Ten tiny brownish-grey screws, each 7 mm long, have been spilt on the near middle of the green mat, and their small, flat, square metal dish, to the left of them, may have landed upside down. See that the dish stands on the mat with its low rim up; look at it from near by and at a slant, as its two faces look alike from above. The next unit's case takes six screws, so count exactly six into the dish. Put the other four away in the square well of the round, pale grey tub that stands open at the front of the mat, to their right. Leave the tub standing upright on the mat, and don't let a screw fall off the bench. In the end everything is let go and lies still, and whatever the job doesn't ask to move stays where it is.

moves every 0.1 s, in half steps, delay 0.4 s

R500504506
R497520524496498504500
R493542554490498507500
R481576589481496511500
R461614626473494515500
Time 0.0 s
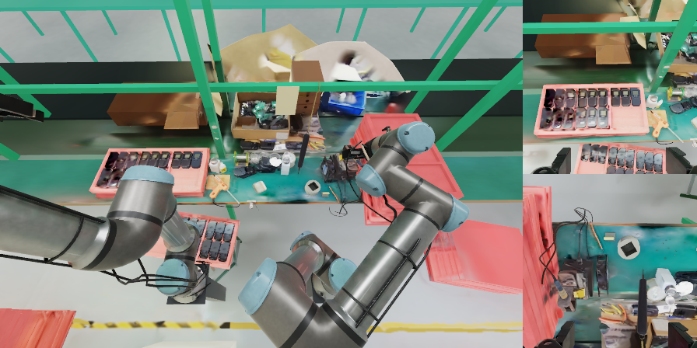C557 R592666374499588548400500498087 L368590344499587549600501500088

R431652656467492514500
R392696676461492512500
R404664639469494508500
R368694639466492504500
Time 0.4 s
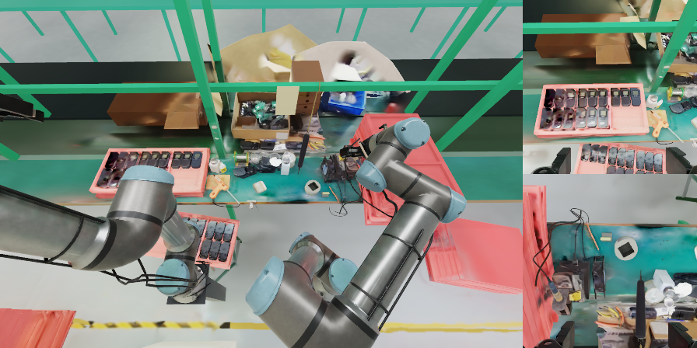C557 R591671379496589544400497497087 L368590344499587549600501500088

R396646596476494501500
R356686600472494498500
R316726594468492494500
R344690573474494495500
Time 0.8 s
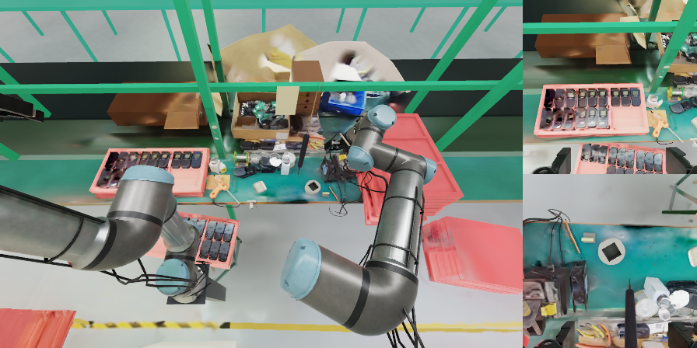C557 R581690398489594531401490495087 L368590344499587549600501500088

R310724559472494490500
R358666536480496491500
R333694521481494489500
R318712502481494485500
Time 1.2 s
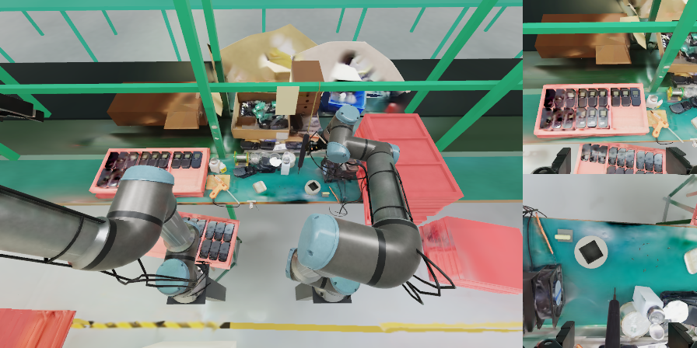C557 R565712411489598519401490493087 L368590344499587549600501500088

R352672496485494487500
R351676484485494487500
R367658474487494487500
R393630476491496489500
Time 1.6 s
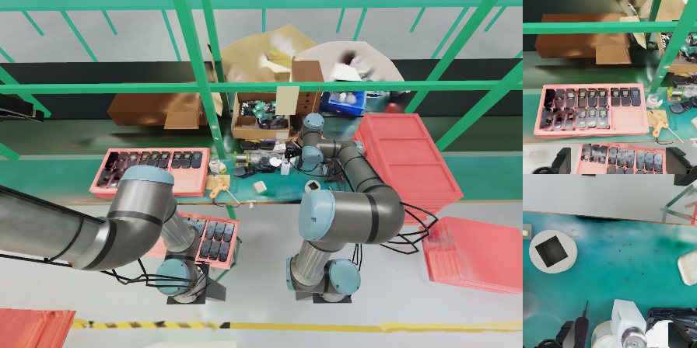C557 R545736416492599509401493492087 L368590344499587549600501500088

R425592480494496492500
R455556487496498496500
R476530493
R488514497
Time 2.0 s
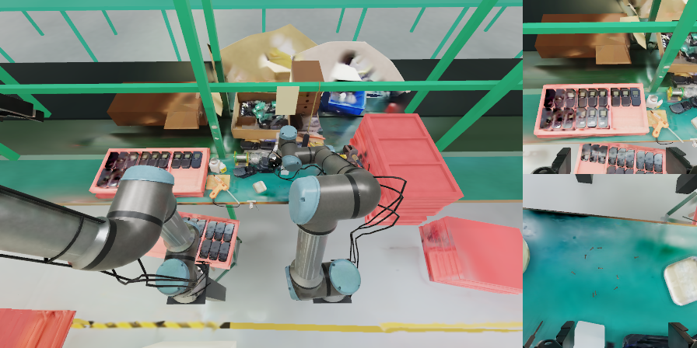C557 R527757415497600502401497490087 L368590344499587549600501500088

R494506500
R496502502
hold
hold
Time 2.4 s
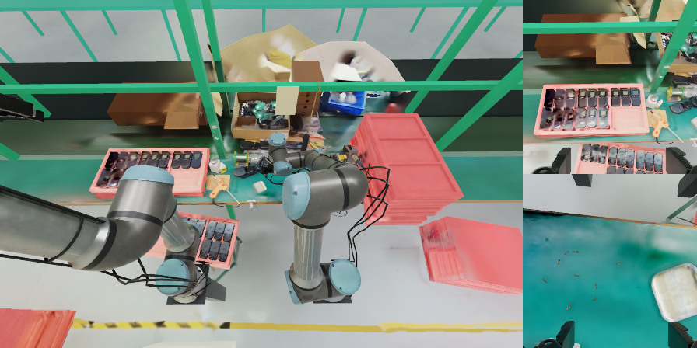C557 R520766413500600500401500489087 L368590344499587549600501500088

hold
hold
hold
hold
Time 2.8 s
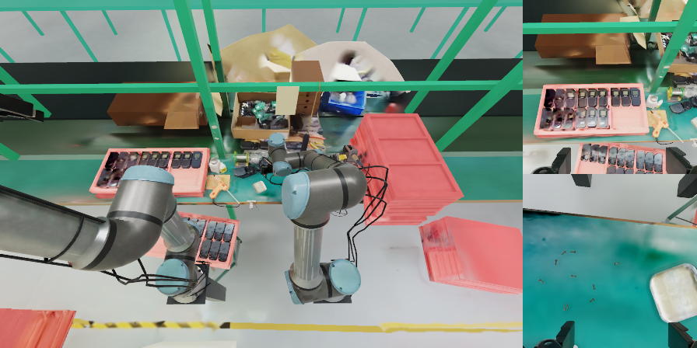C557 R519766413500600500401500489087 L368590344499587549600501500088

R506502498500498500500
R518508497500490500500
R536516496500478500500
R556526493500466500500
R577534490500454500500
R591540487500444500500
R599544482500438500500
R603544478502436500500
R600544476502436500500
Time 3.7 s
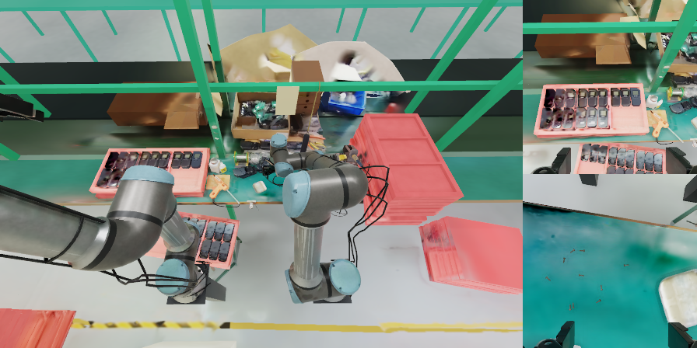C557 R523768412500600500402500481087 L368590344499587549600501500088

R592538475502440500500
R577532476500450500500
R559524481500462500500
R539514488500476500500
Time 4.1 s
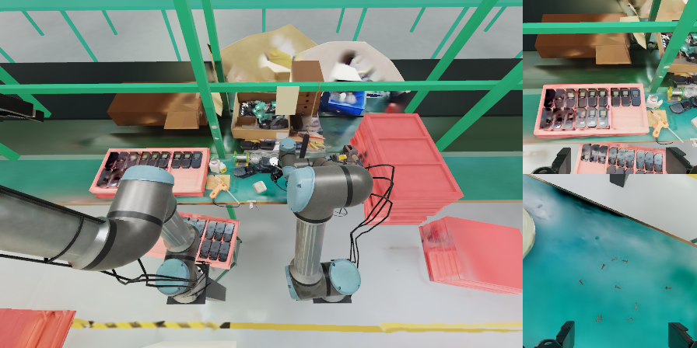C557 R534774411500600499410500457087 L368590344499587549600501500088

R522508493500486500500
R512504497500492500500
R506500498
R504500498
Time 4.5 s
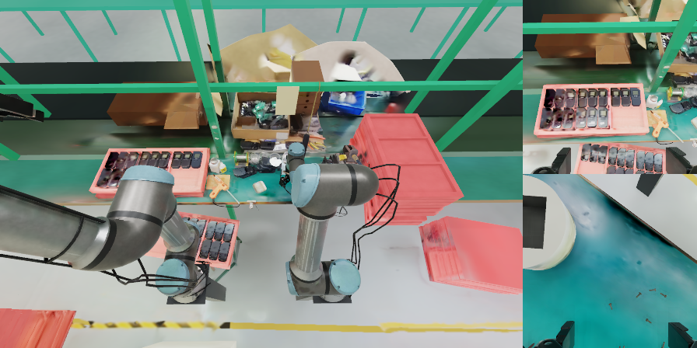C557 R544778408500600500421500439087 L368590344499587549600501500088

hold
hold
hold
hold
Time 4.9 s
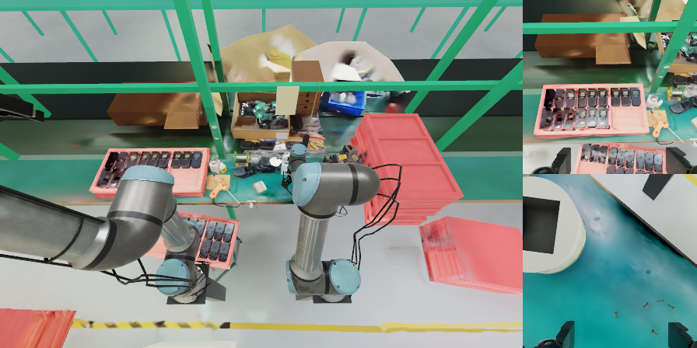C557 R545779407500600499424499435087 L368590344499587549600501500088

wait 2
R500502500500500500460
R502504498500500500460
R502506498500500500460
R504508498
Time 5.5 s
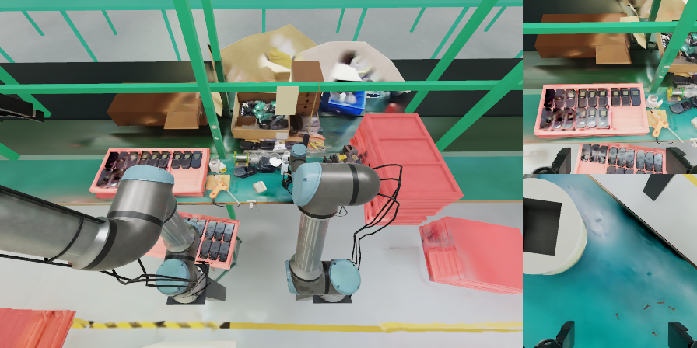C557 R546779407500600500424499435087 L368590344499587549600501500088

R504510498500500500460
R504512496500500500460
R504512496500500500465
R504512496500500500465
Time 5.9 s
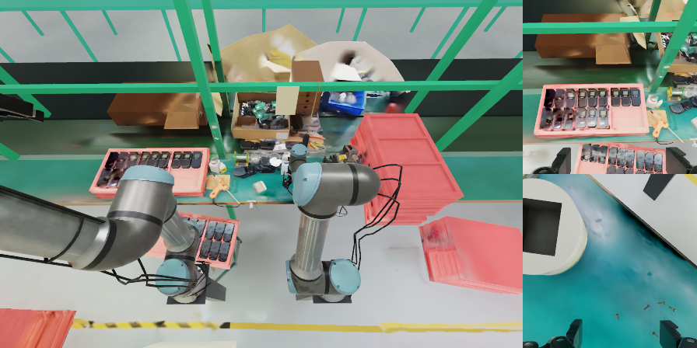C557 R546779407500600500424500435068 L368590344499587549600501500088

R504510496500500500475
R504510496500500500488
R504510496
R504510496
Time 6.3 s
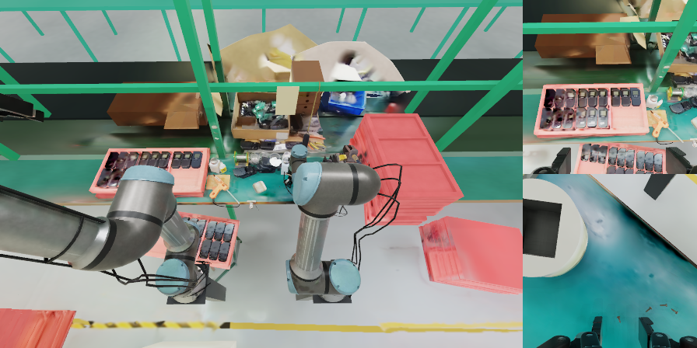C557 R546779407500600500424500435031 L368590344499587549600501500088

R502510498
R502510498
R502512498
R502512498
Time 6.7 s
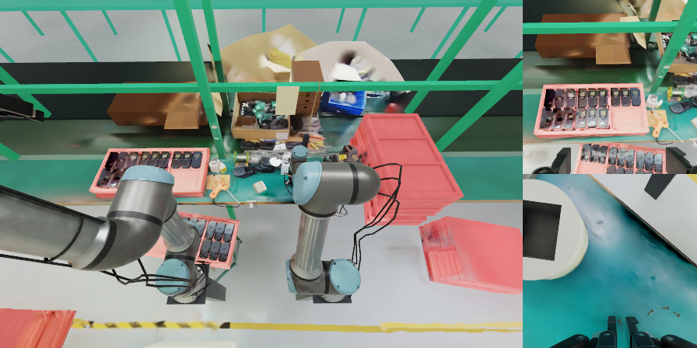C557 R547780407500600501424500435012 L368590344499587549600501500088

R500510498
R500510498
R500510498
R500510498
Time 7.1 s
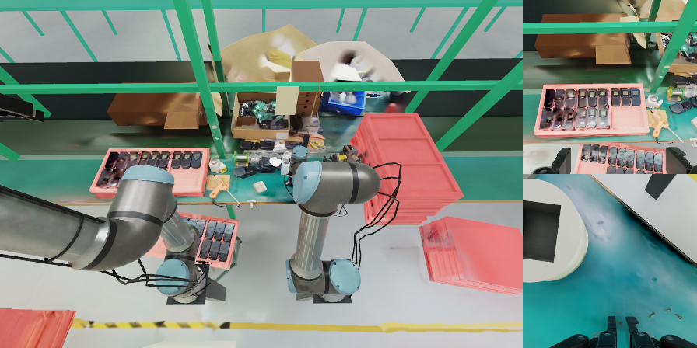C557 R547781407500600501424500435012 L368590344499587549600501500088

R500510498
R500508498
R500508498
R500506498
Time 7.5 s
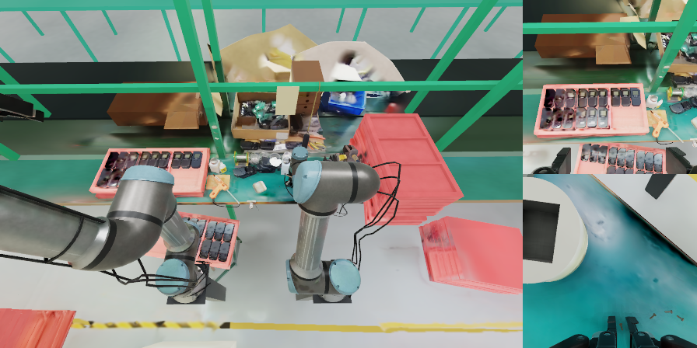C557 R547782407500600501424500435012 L368590344499587549600501500088

R500506498
R500504498
hold
hold
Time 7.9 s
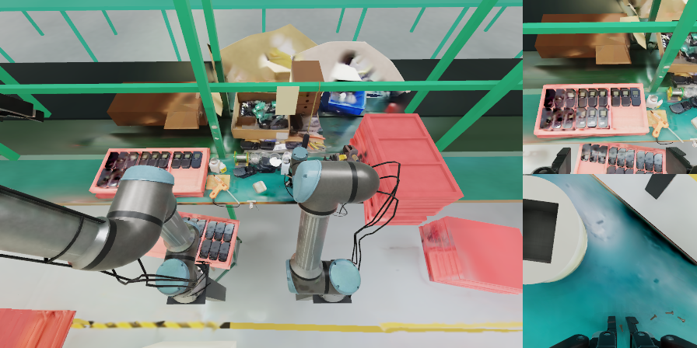C557 R547783406500600501424500435012 L368590344499587549600501500088

hold
hold
R500502500
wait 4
R500500500
R500498500
hold
hold
R500498498498500500487
R500500498498500500487
R500500500500500500487
hold
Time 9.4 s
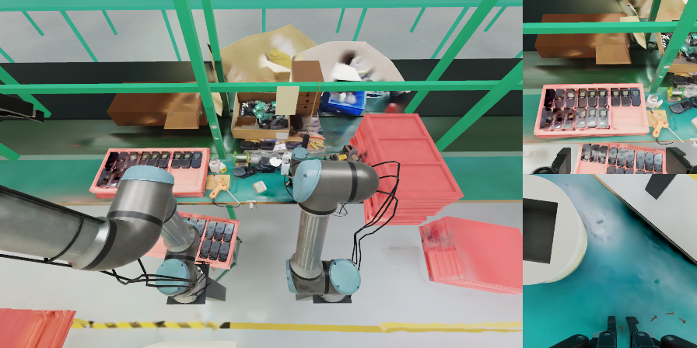C557 R547783406500600500424500435012 L368590344499587549600501500088

hold
hold
R498492502
R496486500
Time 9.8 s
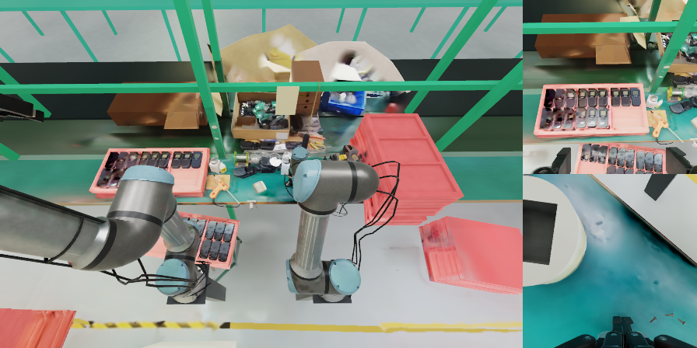C557 R547783406500600500424500435002 L368590344499587549600501500088

R486480501
R478474501
R468472502
R472476502
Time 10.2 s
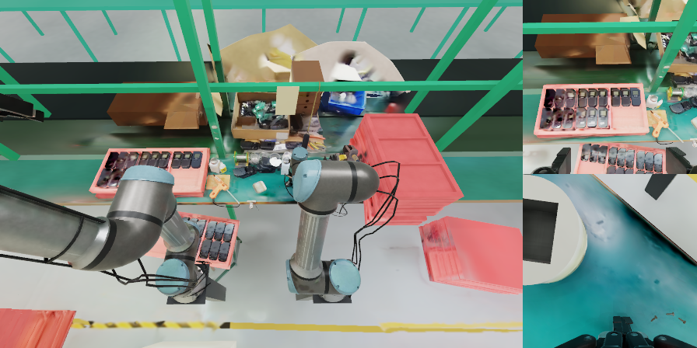C557 R547783406500600500424500435002 L368590344499587549600501500088

R478482503
R486488501
R492492502
R494494502
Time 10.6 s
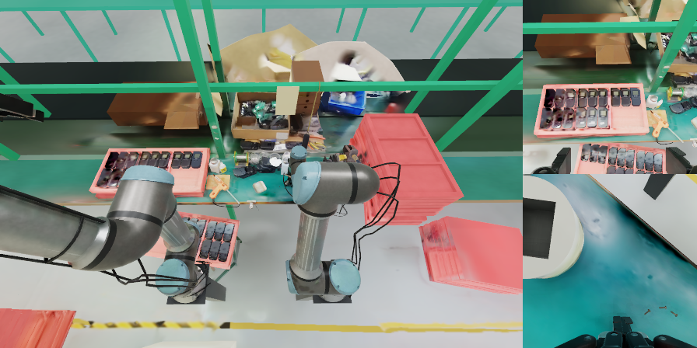C557 R545781406500600500424500435002 L368590344499587549600501500088

R496496502
R498496500
hold
hold
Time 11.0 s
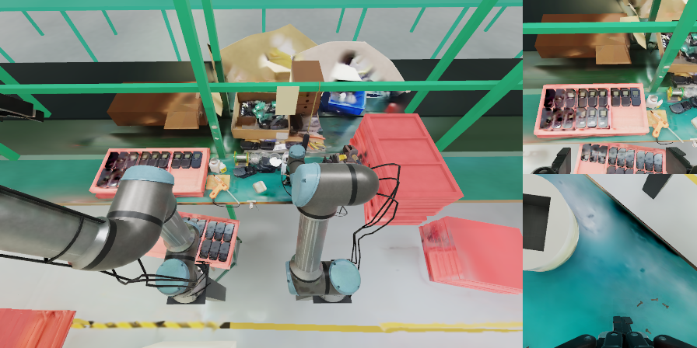C557 R544779407500600500424500435002 L368590344499587549600501500088

hold
hold
hold
hold
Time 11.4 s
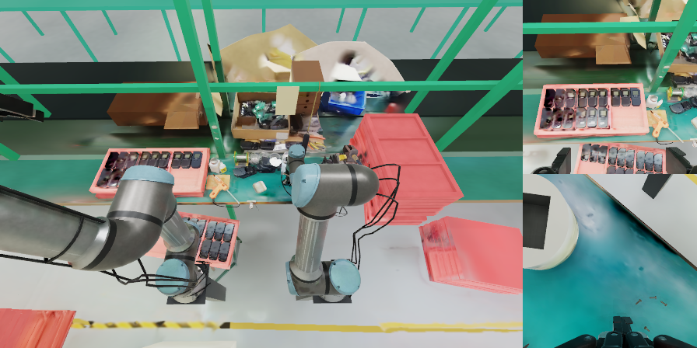C557 R543779407500600500424500435002 L368590344499587549600501500088

R490502499498502500498
R464504502498506500498
R422504504500514500498
R376508503500520500498
R336510497500526500498
R306512487500532500498
R291512476500534500498
R293512468500532500498
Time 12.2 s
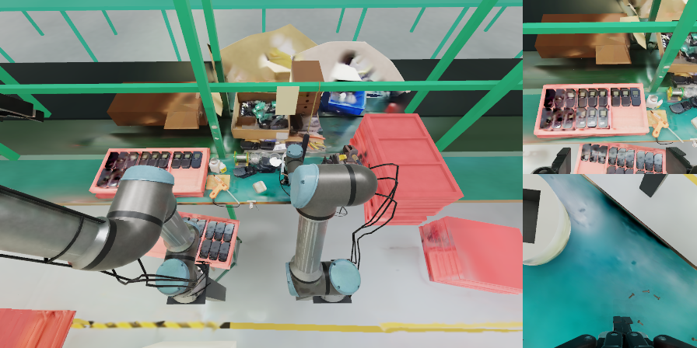C557 R539779407500600500423500437002 L368590344499587549600501500088

R316512464500530500498
R356510468500522500498
R405508477498516500498
R445506485498508500498
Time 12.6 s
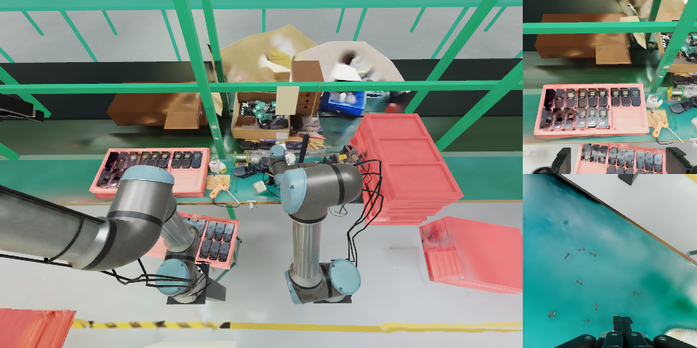C557 R518780406500600500415500447002 L368590344499587549600501500088

R470504492
R486502497
R492502500
R496502500
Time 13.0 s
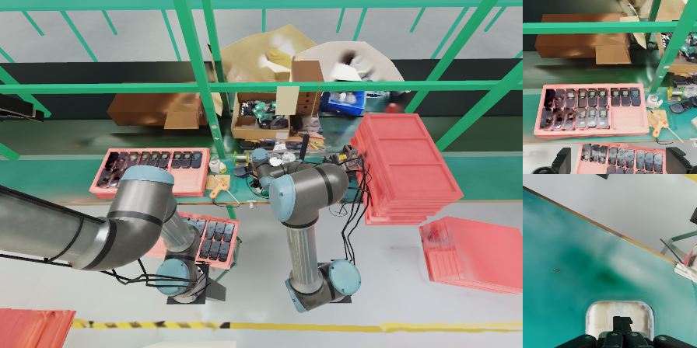C557 R499781402500600500410500455002 L368590344499587549600501500088

hold
hold
hold
hold
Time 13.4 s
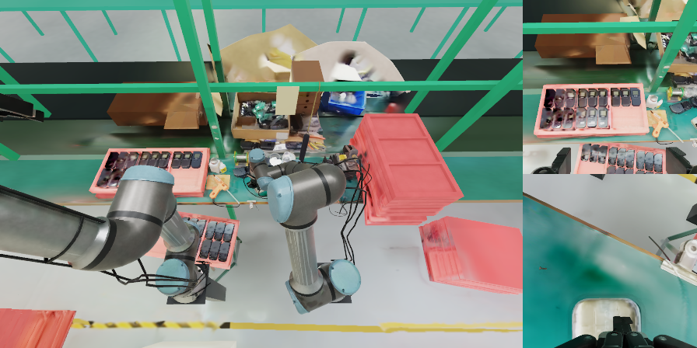C557 R497781401500600500410500456002 L368590344499587549600501500088

hold
R502496500502500500514
R502492500502500500510
R502492500502500500510
R502492500500500500510
R500492500
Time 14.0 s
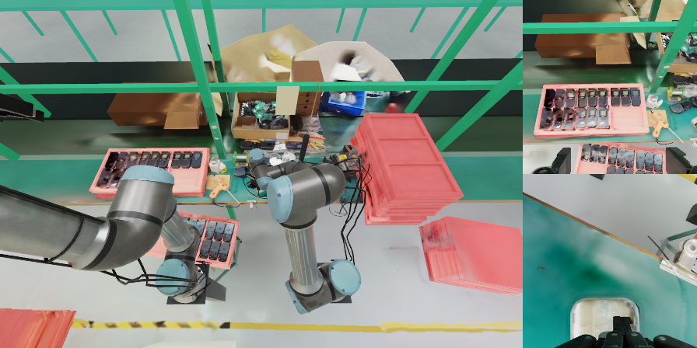C557 R496781401500600499410500456002 L368590344499587549600501500088

R500494500
R500496502
R500496502
R500496502
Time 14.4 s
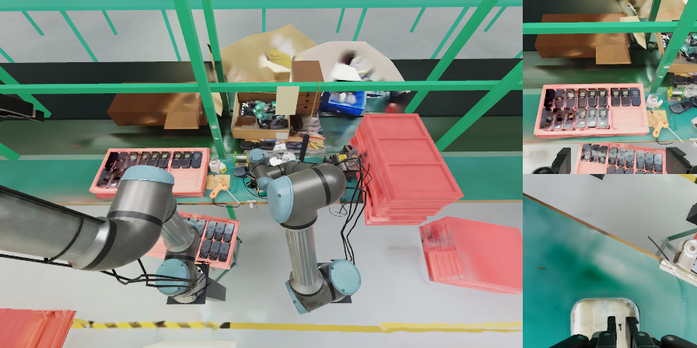C557 R496781401500600500410500456012 L368590344499587549600501500088

hold
hold
hold
hold
